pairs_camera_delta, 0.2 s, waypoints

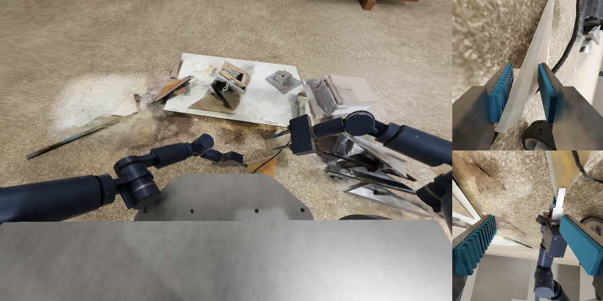R 238 -39 704, -68 20 70, -5 94 -32, 58. L 98 87 826, 77 30 56, 63 -22 -75, 23. Base. Camera 874, 1 -44 -90

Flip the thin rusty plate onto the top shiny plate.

R: position x=+1 y=+1 z=+0 rotation rx=-0.2 ry=+0.1 rz=-0.2 grip=-2 | L: position x=-1 y=-3 z=-3 rotation rx=+0.0 ry=+0.0 rz=+0.6 grip=-23 | base forward=+0 left=+0 turn_left=+0.0
